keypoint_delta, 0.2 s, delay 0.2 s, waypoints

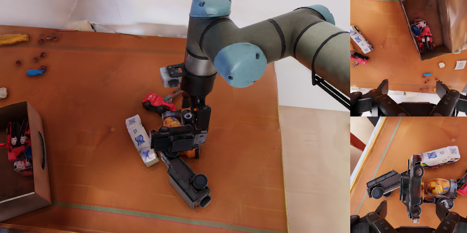R 4 667 400, -15 97 -21, -26 17 95, 88. L -442 454 394, 3 90 44, -100 1 5, 88. Camera 856, -5 85 53, 100 5 0

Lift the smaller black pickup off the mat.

R502505499495496496503500498
